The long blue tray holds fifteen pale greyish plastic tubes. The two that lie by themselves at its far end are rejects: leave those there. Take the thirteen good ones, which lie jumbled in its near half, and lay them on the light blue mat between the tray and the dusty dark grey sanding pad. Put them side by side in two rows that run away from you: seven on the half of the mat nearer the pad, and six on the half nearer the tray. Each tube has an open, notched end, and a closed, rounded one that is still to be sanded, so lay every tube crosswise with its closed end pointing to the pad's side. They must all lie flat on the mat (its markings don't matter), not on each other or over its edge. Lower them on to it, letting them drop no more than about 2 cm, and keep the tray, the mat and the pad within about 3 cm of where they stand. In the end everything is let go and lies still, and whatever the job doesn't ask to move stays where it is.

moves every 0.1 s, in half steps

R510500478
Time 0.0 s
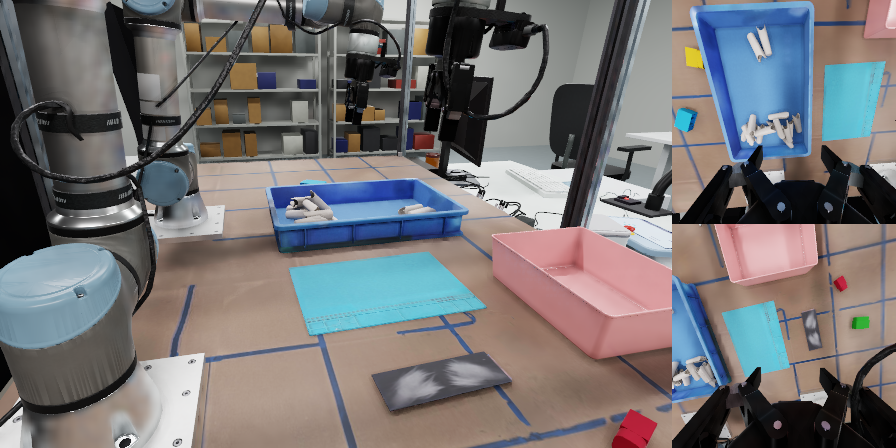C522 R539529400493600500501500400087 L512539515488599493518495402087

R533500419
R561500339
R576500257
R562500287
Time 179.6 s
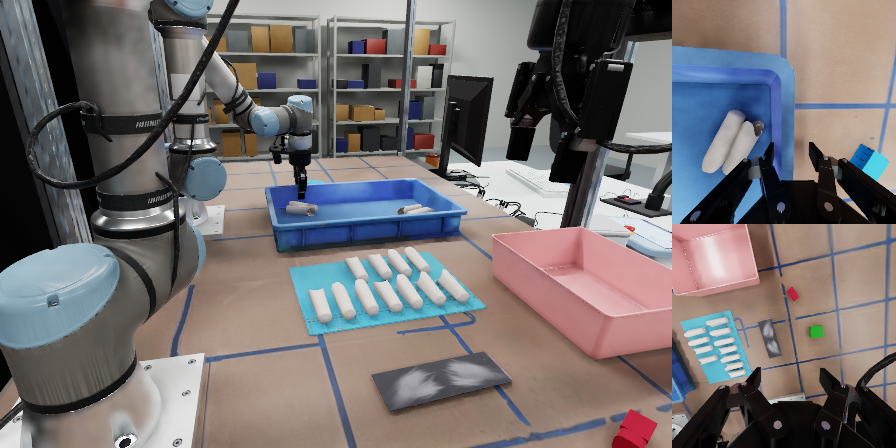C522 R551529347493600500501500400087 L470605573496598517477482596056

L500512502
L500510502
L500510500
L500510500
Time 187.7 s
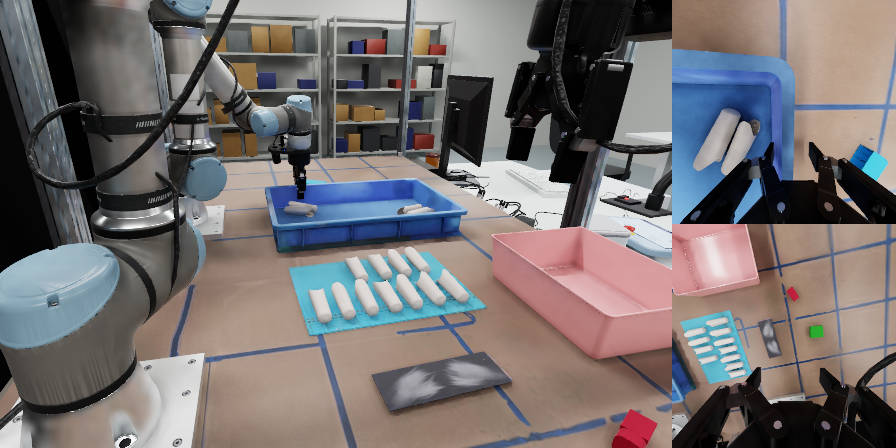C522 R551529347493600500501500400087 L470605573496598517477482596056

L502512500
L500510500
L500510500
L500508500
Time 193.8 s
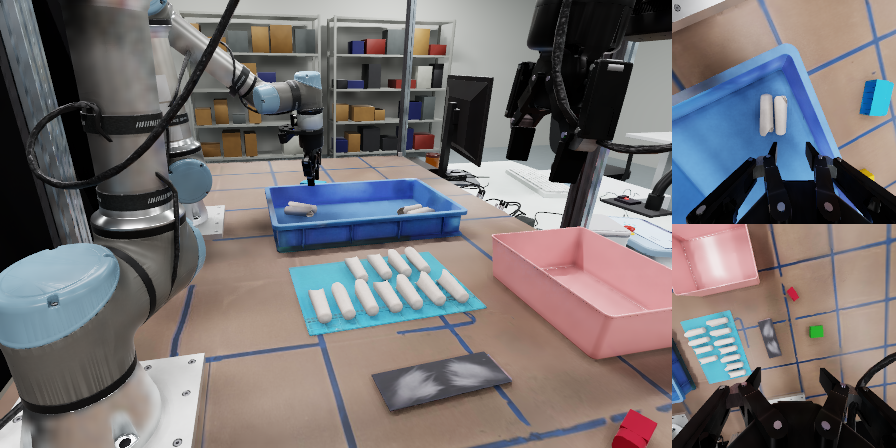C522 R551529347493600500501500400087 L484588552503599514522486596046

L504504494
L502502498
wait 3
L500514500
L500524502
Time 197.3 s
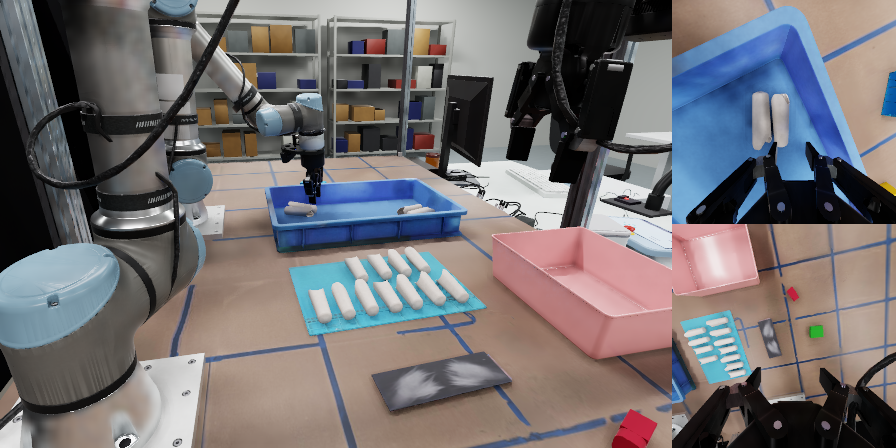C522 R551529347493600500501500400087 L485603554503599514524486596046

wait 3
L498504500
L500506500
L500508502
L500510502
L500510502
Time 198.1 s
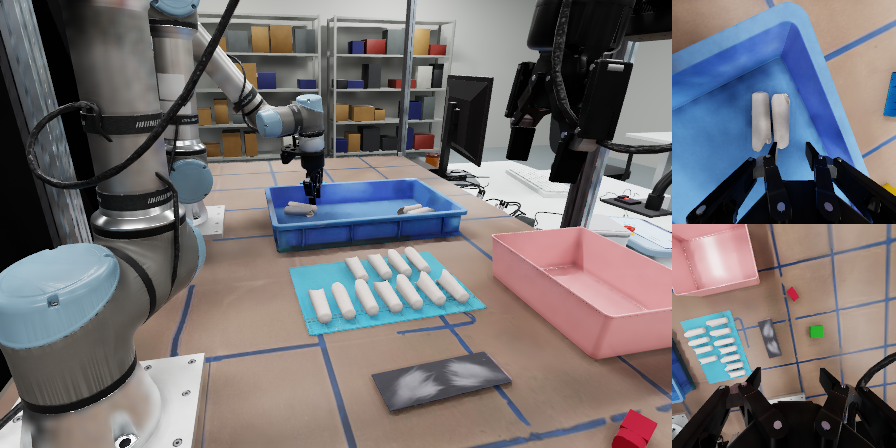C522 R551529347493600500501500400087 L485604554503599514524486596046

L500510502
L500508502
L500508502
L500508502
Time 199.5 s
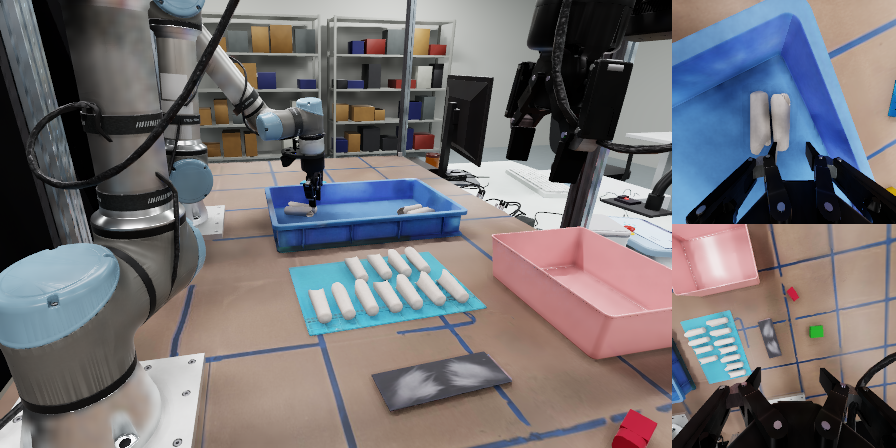C522 R551529347493600500501500400087 L485606554503599514524486596046

L498494500
L500496500
L500496500
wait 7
L500464496
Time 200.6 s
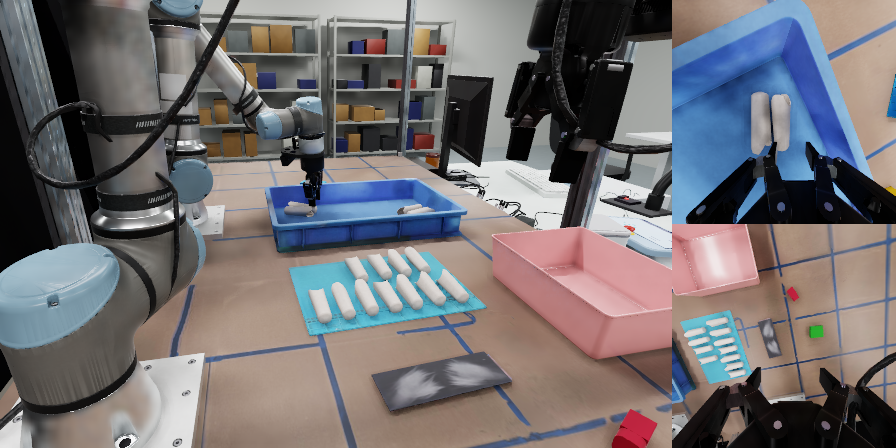C522 R551529347493600500501500400087 L484605554503599514524486596046

L498430492
L498396488
L496374486
L496398488
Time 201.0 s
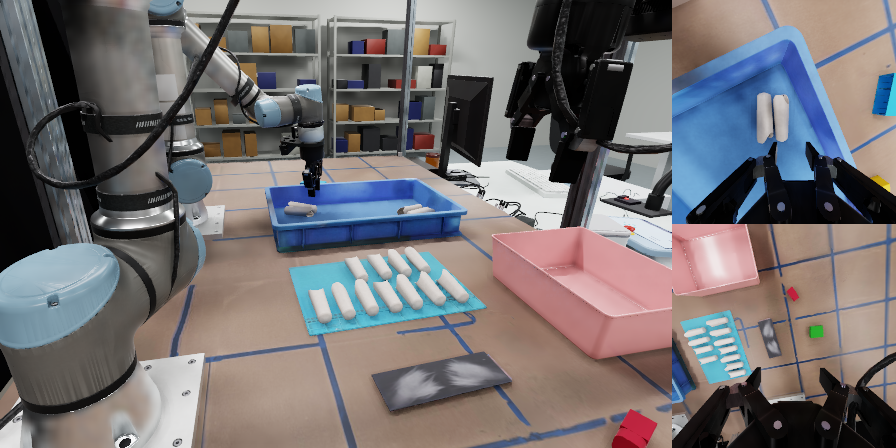C522 R551529347493600500501500400087 L484595553503599514524486596046

L498428492
L498458494
L500480498
L500490498
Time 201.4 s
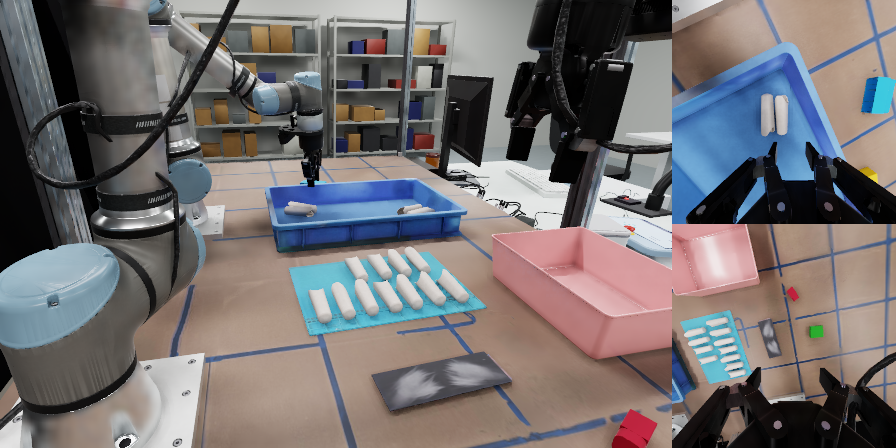C522 R551529347493600500501500400087 L484588552503599514524486596046

L500496500
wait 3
L486500528500482500500
L450502585504444500500
L412504638506406500500
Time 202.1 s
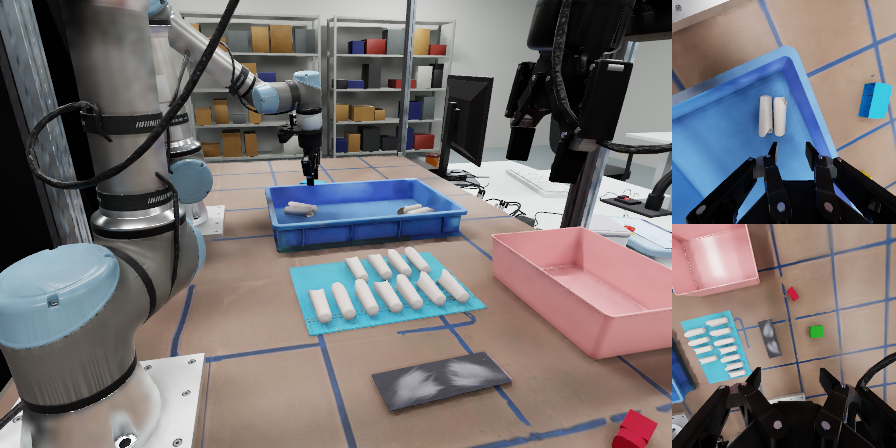C522 R551529347493600500501500400087 L482588555502599515516485598046

L397504648508398500500
L412504618506418500500
L439504577504446500500
L463504541502470500500
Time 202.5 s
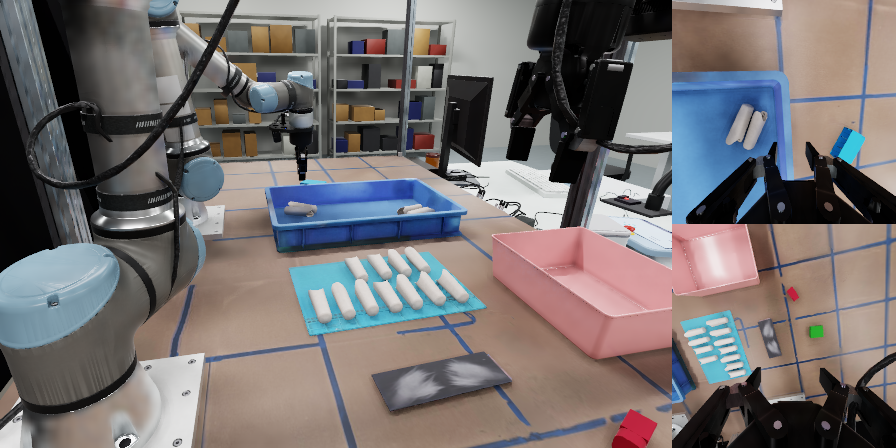C522 R551529347493600500501500400087 L472588570497598517481483597046

L482502520502484500500
L490502508500492500500
L496502504
hold
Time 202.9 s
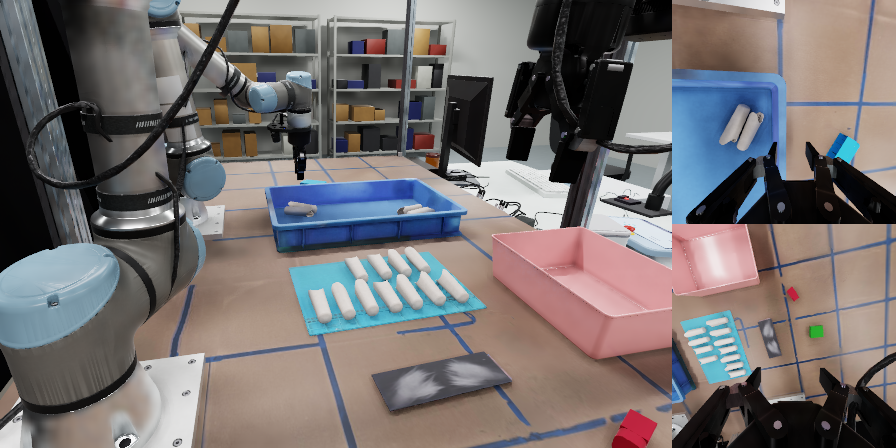C522 R551529347493600500501500400087 L470588572496598517477482596046

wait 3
L504502484502506500500
L517500444504522502500
L532500391510544502500
L543496339514564500500
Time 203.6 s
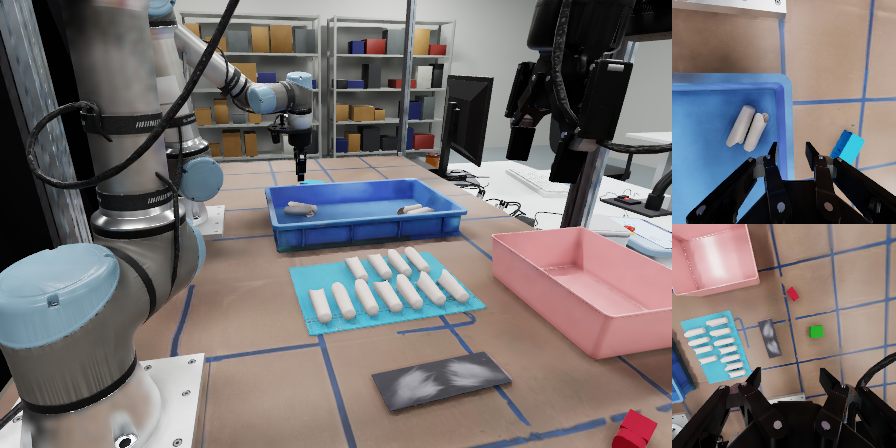C522 R551529347493600500501500400087 L472588566497598519484481597046

L541494305516578500500
L532492301516580498500
L519494330514568498500
L510494382510548498500
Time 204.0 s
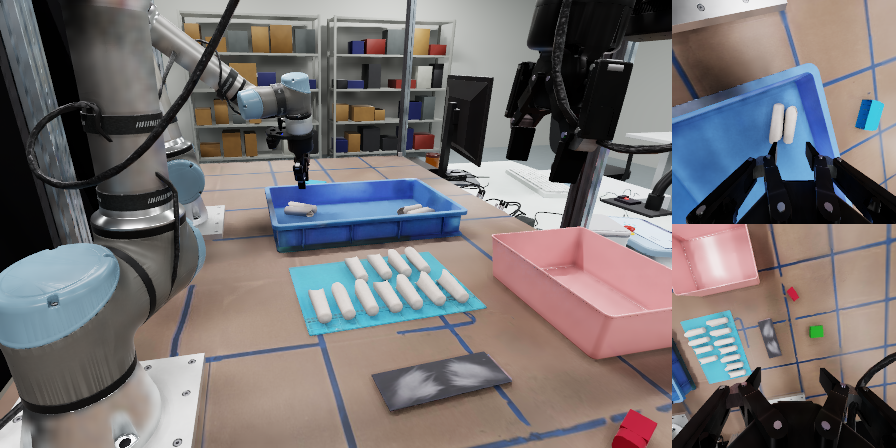C522 R551529347493600500501500400087 L476588544504597525514475596046

L503496428506528498500
L501498462504516500500
L500498482502508500500
L500498492
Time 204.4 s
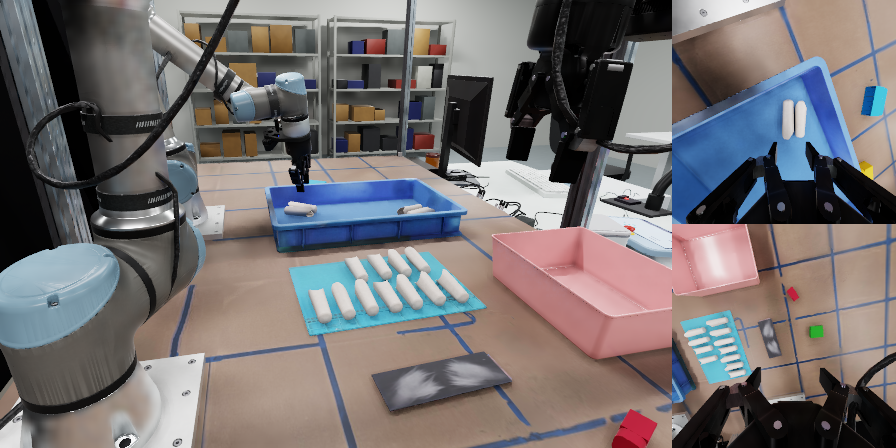C522 R551529347493600500501500400087 L477588538506596526522473594046

L500498496
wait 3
L502512502
L502524506
L502532508
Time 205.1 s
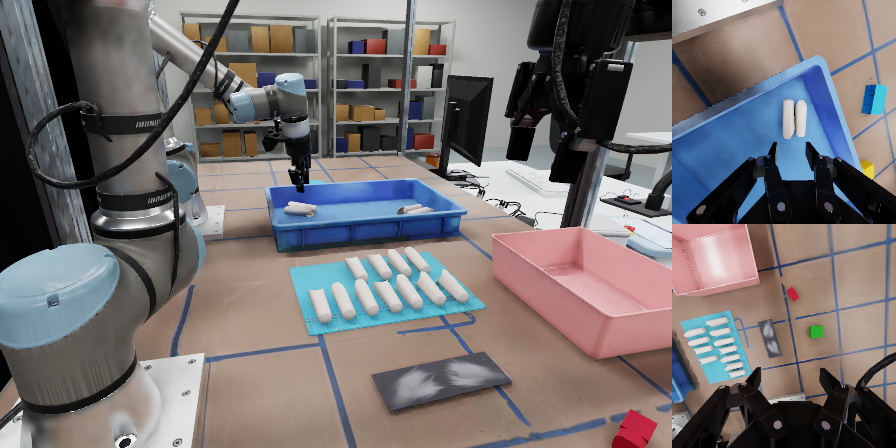C522 R551529347493600500501500400087 L477588537507596527523473593046

L502538510
L502538512
L502536512
L504534510
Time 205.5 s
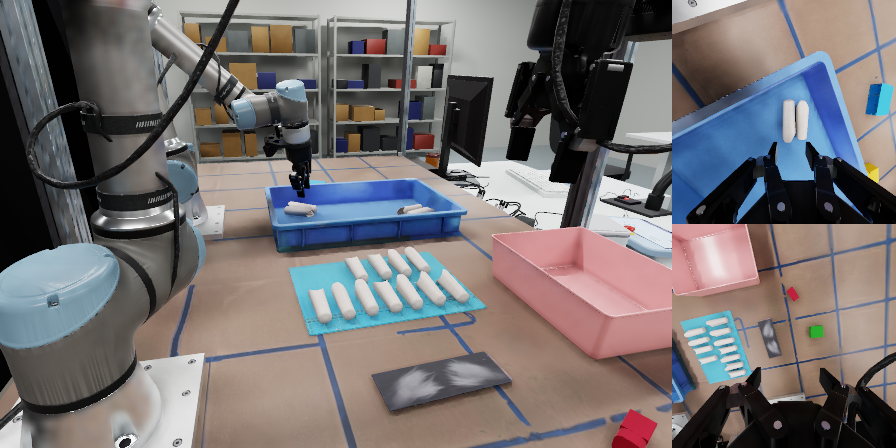C522 R551529347493600500501500400087 L477592538507596527524472593046

L504532510
L502530508
L502526508
L502524506
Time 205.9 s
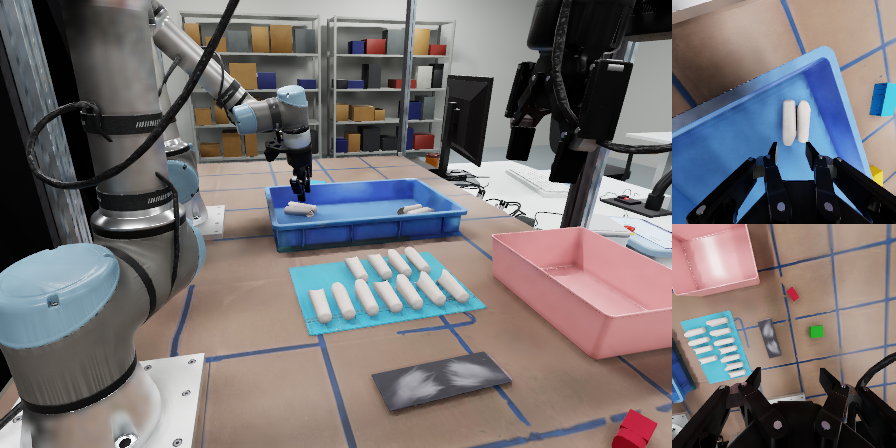C522 R551529347493600500501500400087 L477596539507596527524472593046

L502522506
L502520506
L502518506
L502516506
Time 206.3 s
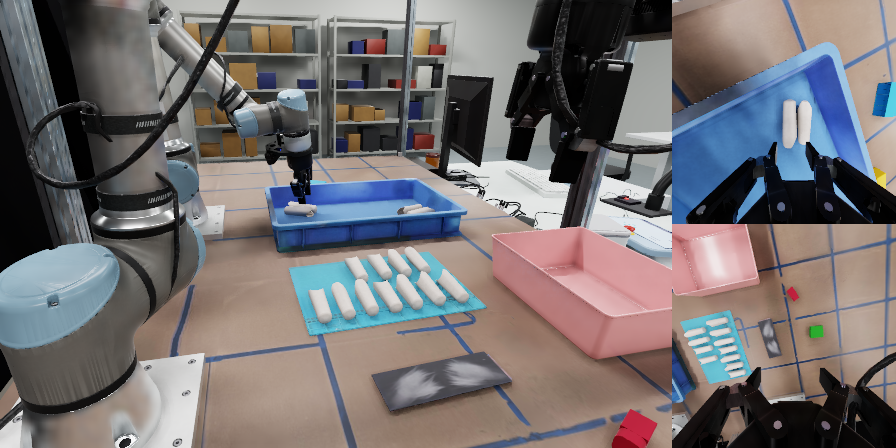C522 R551529347493600500501500400087 L478598540507596527524472593046

L500514504
L500514504
L500512504
L500512504
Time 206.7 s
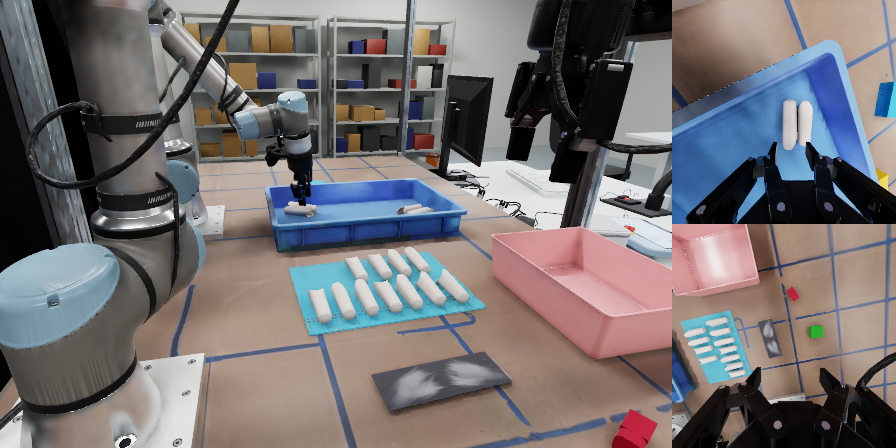C522 R551529347493600500501500400087 L478599540507596527524472593046

L500510504
L502510504
L502510504
L502510504
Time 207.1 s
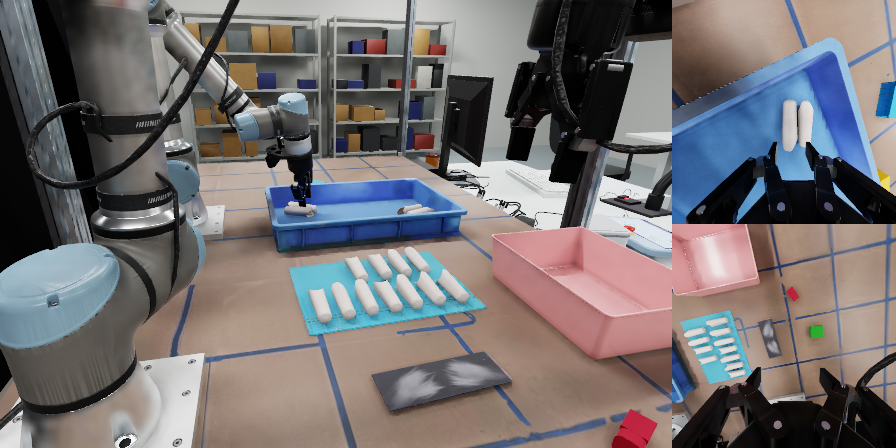C522 R551529347493600500501500400087 L478600541507596527524472593046

L500510504
L500510502
L500510502
L500510502
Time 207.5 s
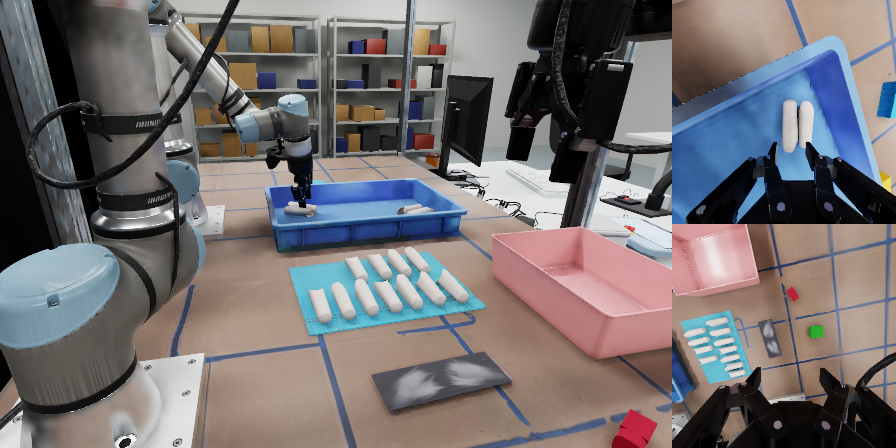C522 R551529347493600500501500400087 L478601541507596527524472593046

L500510504
L500508504
L500506502
L500504502
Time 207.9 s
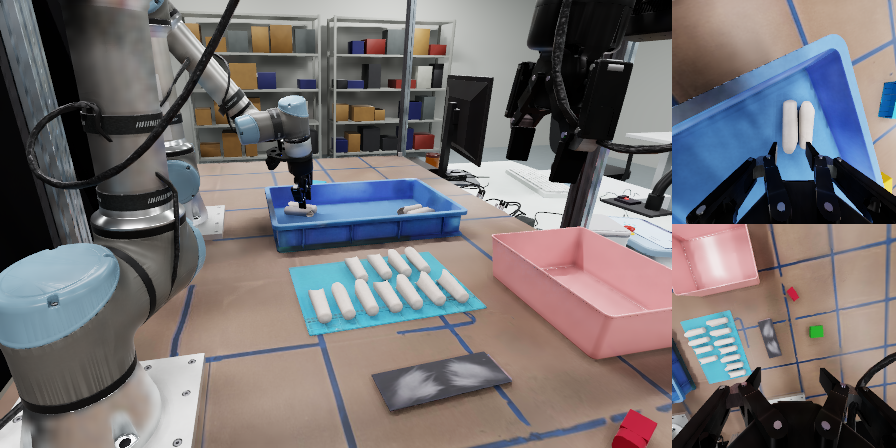C522 R551529347493600500501500400087 L478602541507596527524472593046

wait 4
L502506502
L502508502
L502508502
L500510502
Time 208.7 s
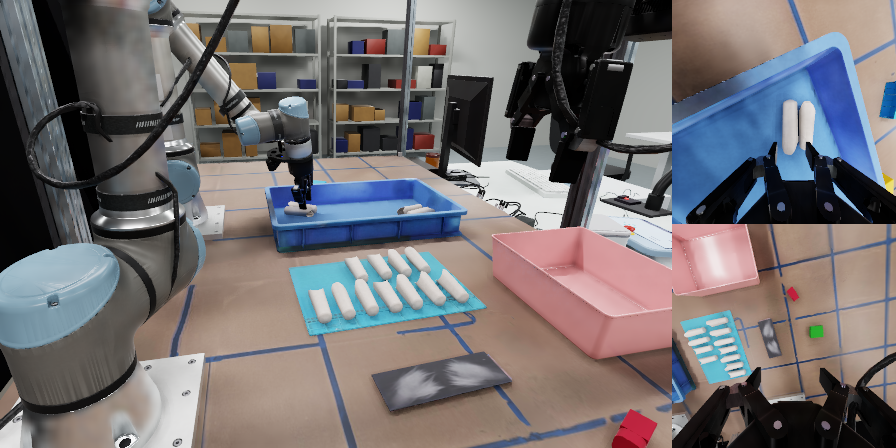C522 R551529347493600500501500400087 L478603541507596527523473593046

L500508502
L500508502
L500508502
L500508502
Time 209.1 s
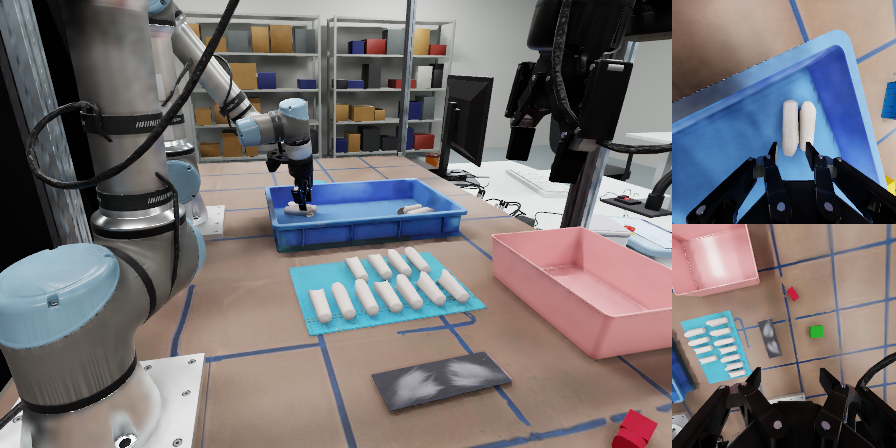C522 R551529347493600500501500400087 L478604542507596527523473593046

L502508502
L502508502
L502508502
L500508502
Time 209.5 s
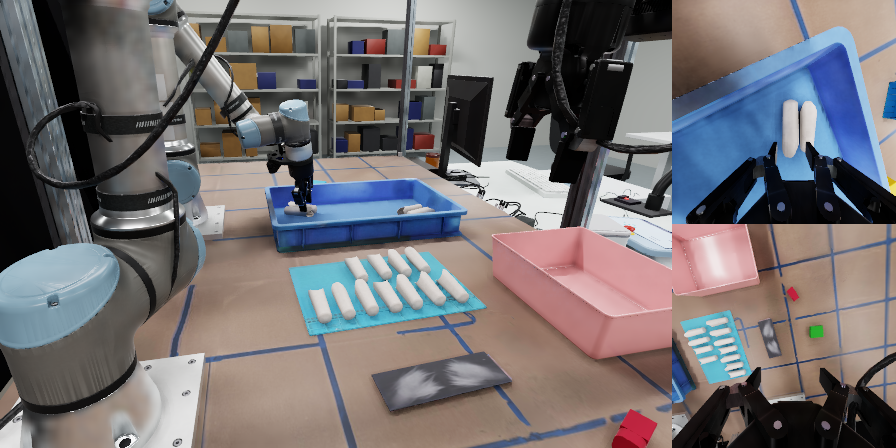C522 R551529347493600500501500400087 L478605542507596526523473593046

L500508502
L500508502
L500506502
L500504502
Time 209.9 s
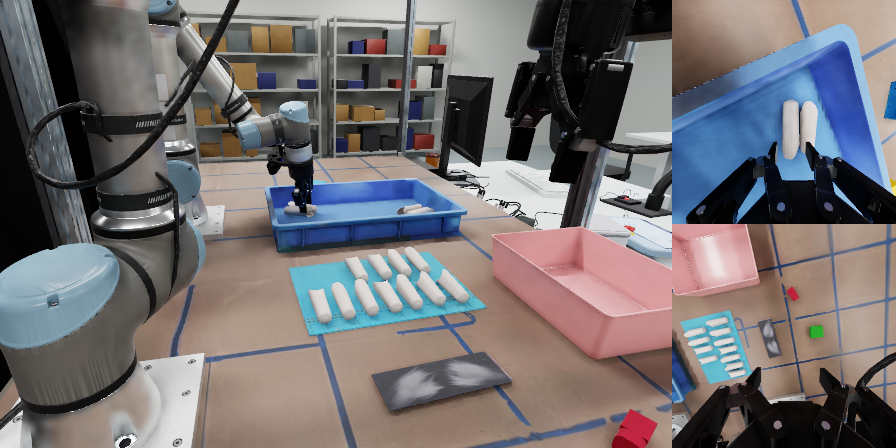C522 R551529347493600500501500400087 L478606542507596526523473593046

hold
hold
hold
L502510502
L502520506
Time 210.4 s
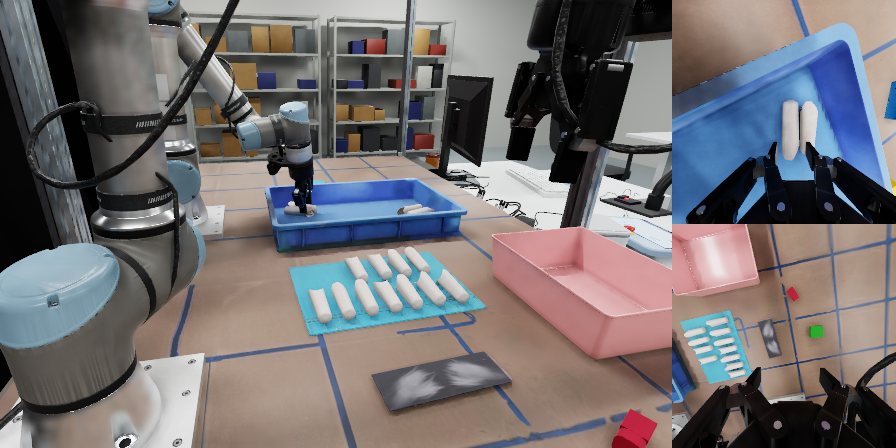C522 R551529347493600500501500400087 L478606542507596527523473593046

L502520504500500500460
L502516504500500500460
L500510502500500500460
L500504500
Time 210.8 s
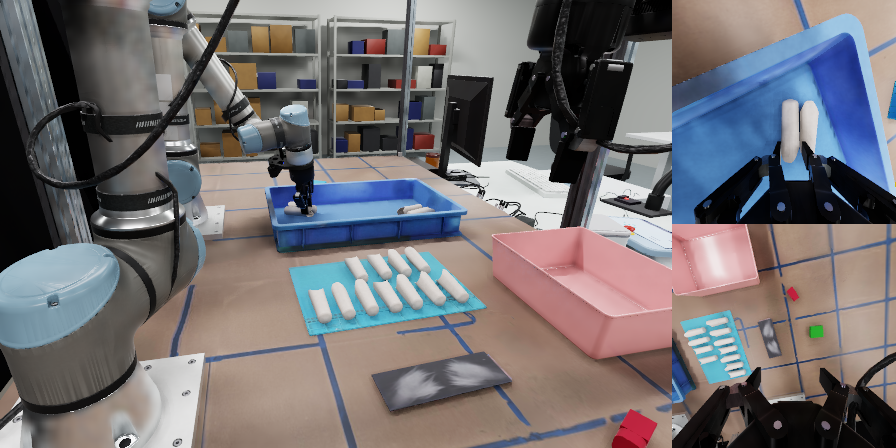C522 R551529347493600500501500400087 L479608543507596527523472593031

L498504500500500500466
L498502500500500500472
L498502500500500500472
L498502500500500500472
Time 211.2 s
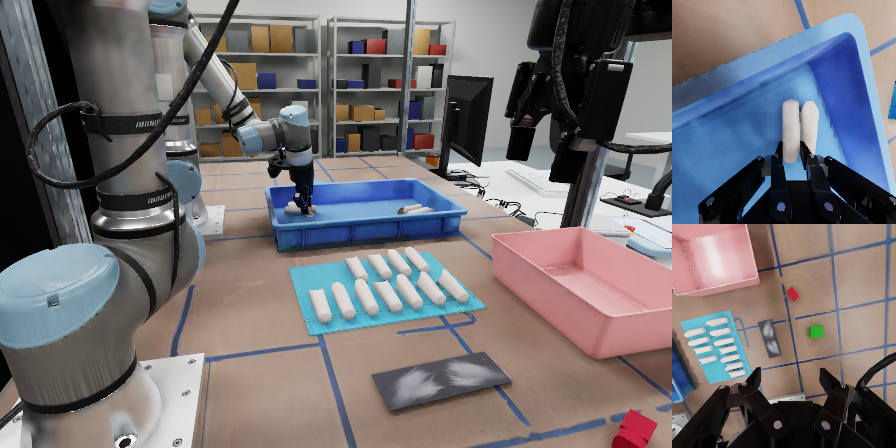C522 R551529347493600500501500400087 L479608543507596527523472593028

hold
hold
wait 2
L496468490
L494434480
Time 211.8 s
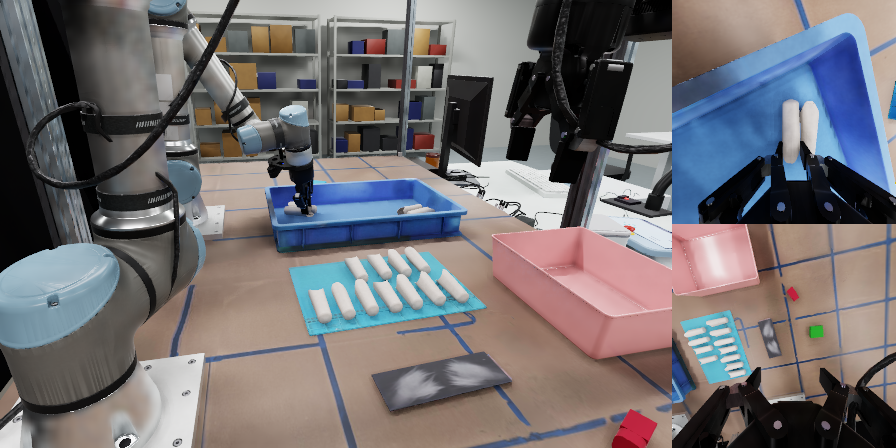C522 R551529347493600500501500400087 L479608543507596527523472593028

L492410474
L495392470
L493388470
L493388470
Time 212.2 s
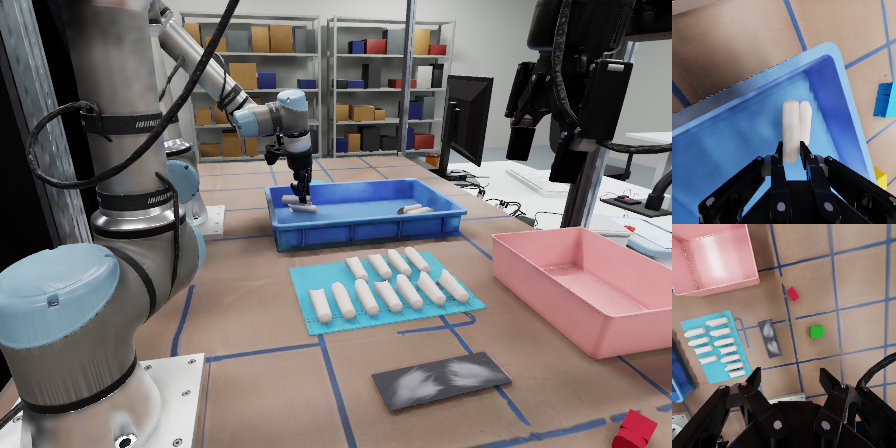C522 R551529347493600500501500400087 L477597540507596526523473593028

L501386452500492500490
L511382436500484500490
L519380422500476500490
L524376412500470500490
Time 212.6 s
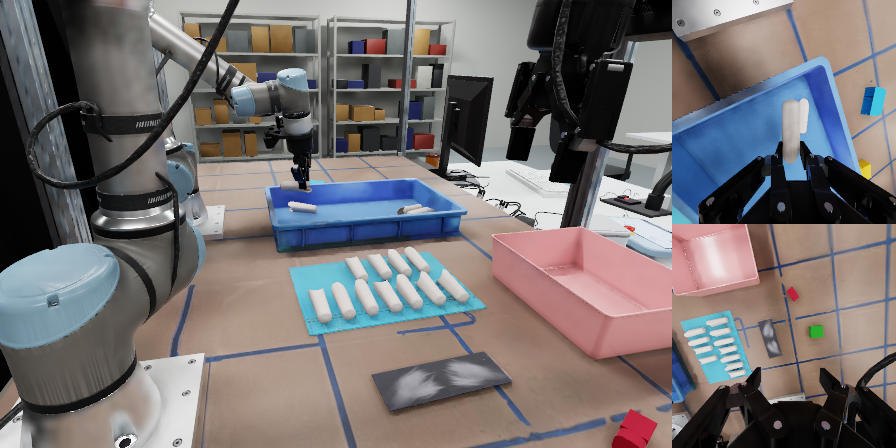C522 R551529347493600500501500400087 L478583533505596527518473595028

L528376406502468500490
L528374402502468500490
L528374402502468500490
L528376400500468500490
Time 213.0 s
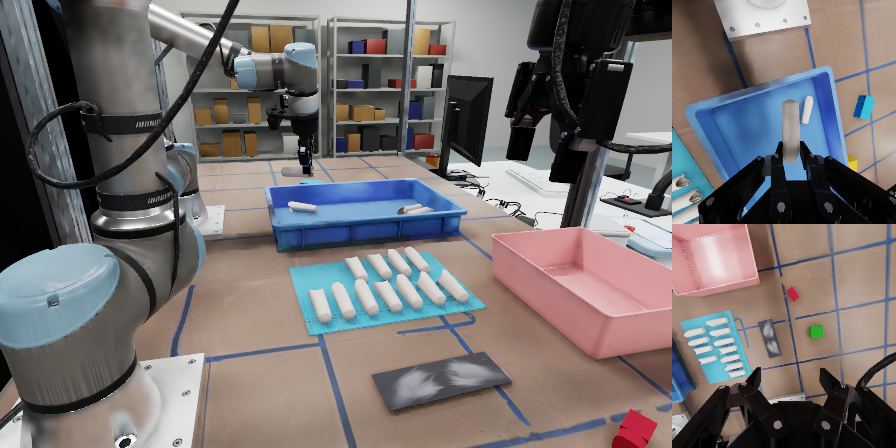C522 R551529347493600500501500400087 L481570523502596527507473596028

L521406424500474500490
L513434448500482500490
L507462470500490500490
L502480484
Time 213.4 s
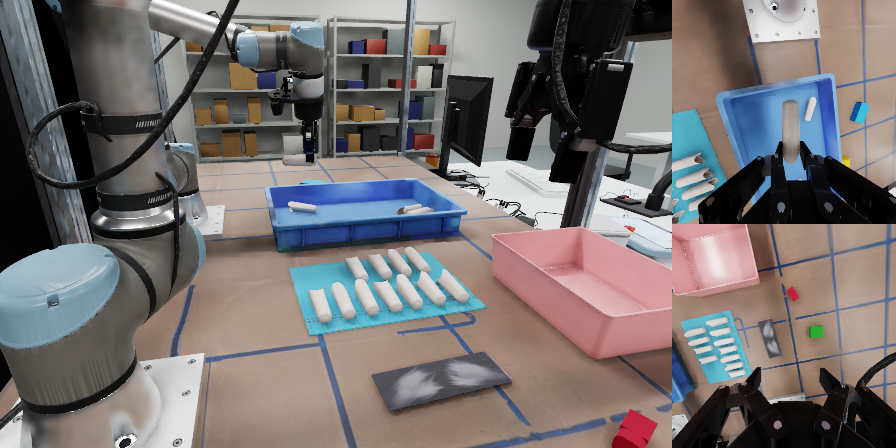C522 R551529347493600500501500400087 L484560515499596527497473596028

L502488492
L502494496
L500496498
L500496498
hold
L500498498
L504500494500496498490
L506502488500490496490
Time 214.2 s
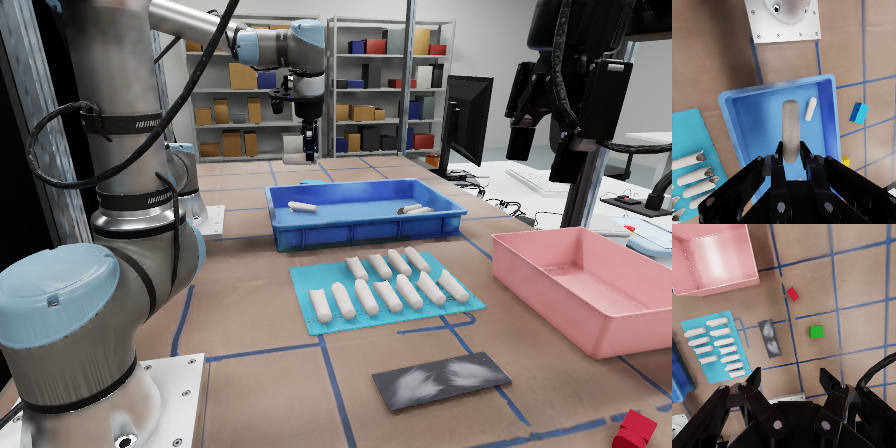C522 R551529347493600500501500400087 L484559514499596527496473596028

L512508482498484494490
L516512474496478492490
L523516466496472490490
L527522460494464488490
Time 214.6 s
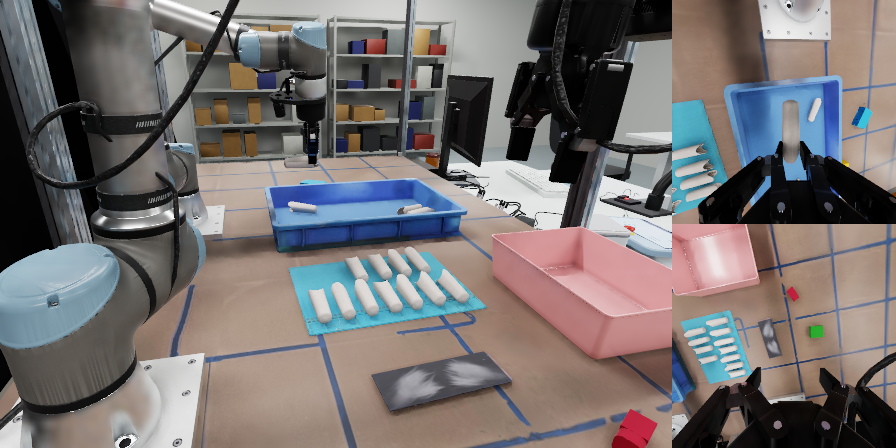C522 R551529347493600500501500400087 L486561511499597526487474596028

L529526453492458486490
L533530447492452484490
L535534439490448484490
L535538433490442484490
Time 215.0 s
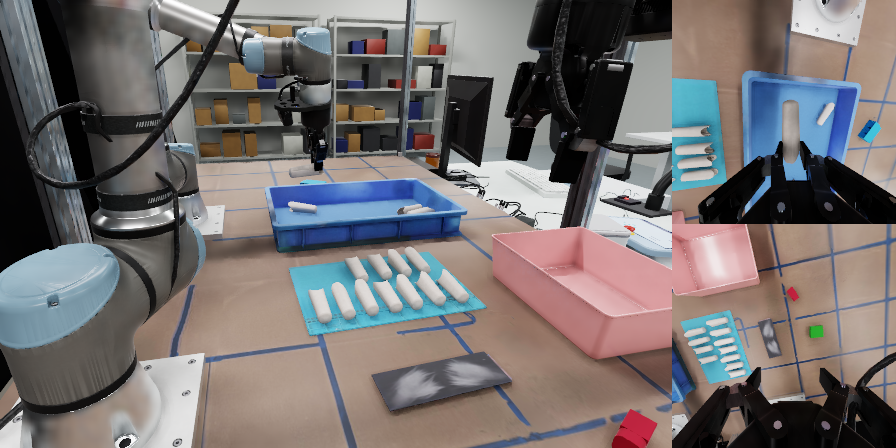C522 R551529347493600500501500400087 L489565505500597523468478592028

L537542427488438484490
L535546423488434484490
L535548419488432484490
L536550415486430484490
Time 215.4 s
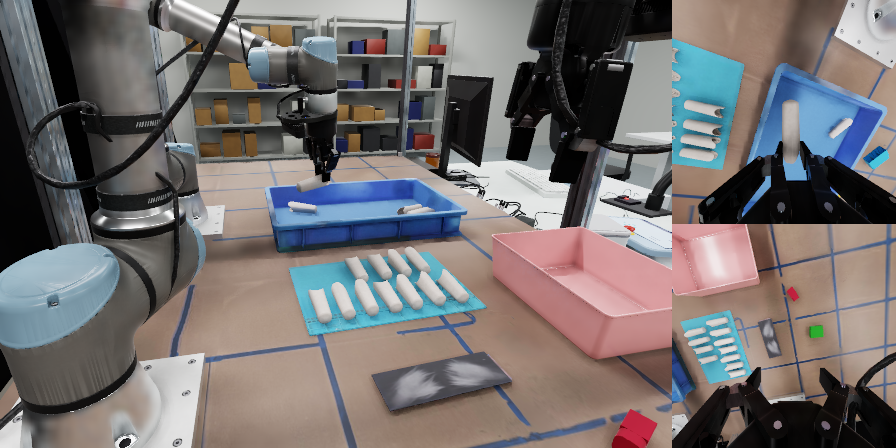C522 R551529347493600500501500400087 L494570497501598518443486581028

L534552411486428486490
L532554407486426488490
L528556404486424488490
L526556404486424490490
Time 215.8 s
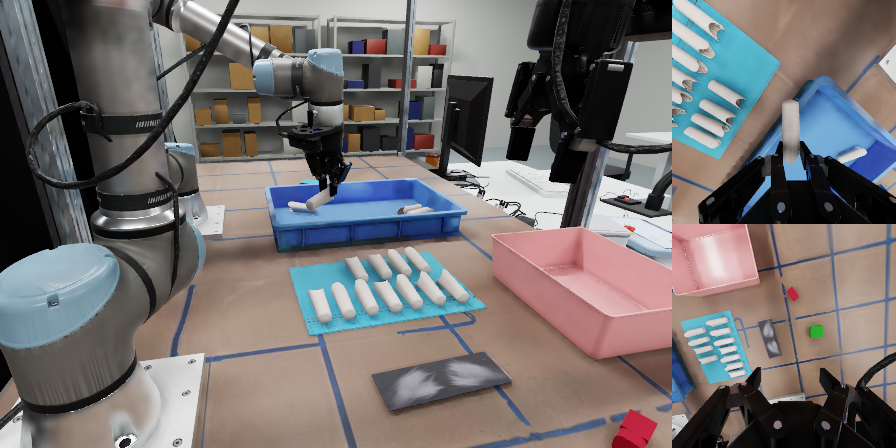C522 R551529347493600500501500400087 L497576487502599514423493563028

L522556404486424492490
L520556404486426492490
L516556406486428494490
L514556406486430496490
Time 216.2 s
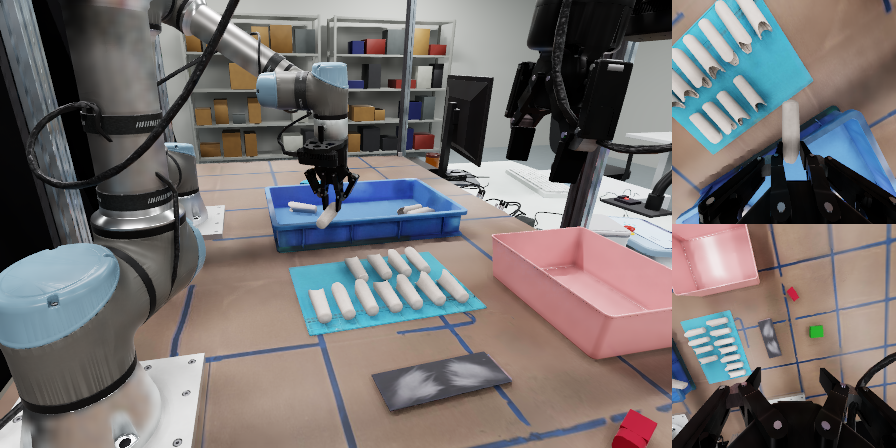C522 R551529347493600500501500400087 L500584475502600508406499533028

L510554410486432496490
L508552414488434498490
L505548418488438498490
L503544424490442500490
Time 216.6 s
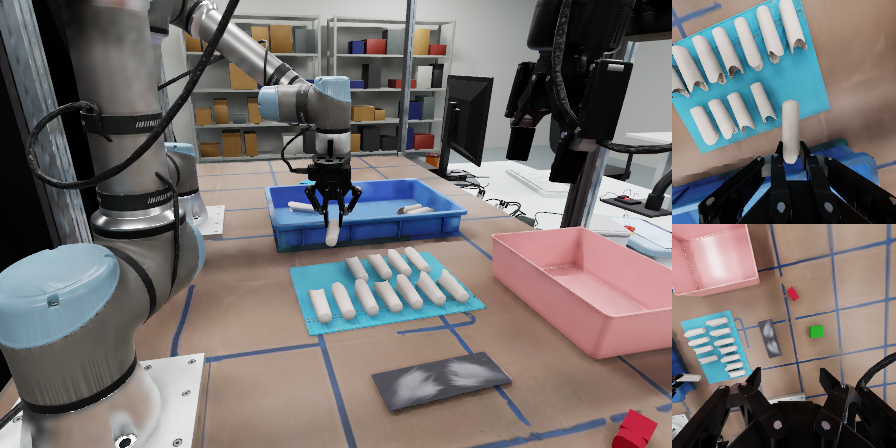C522 R551529347493600500501500400087 L501591465501600503400501506028

L501542430490448500490
L499536436492452502490
L499532444492458502490
L497526452494466502490
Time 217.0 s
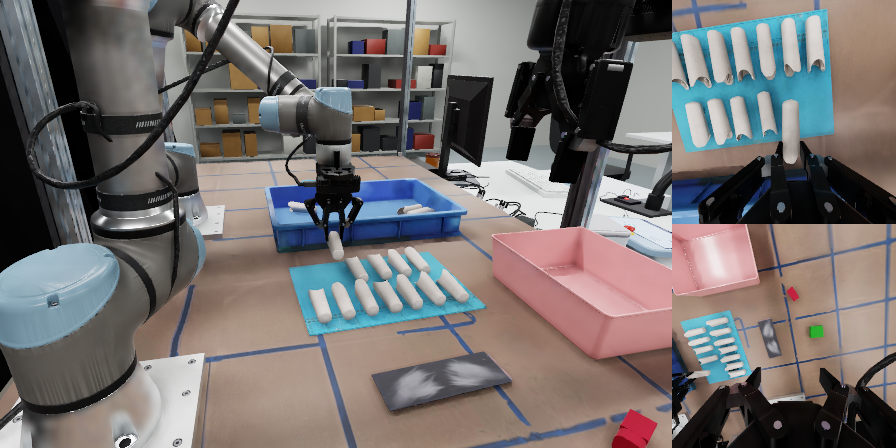C522 R551529347493600500501500400087 L501595458501600500401501487028

L499520462496472500490
L499514472496480500490
L500508482498488500490
L500504488498494500490
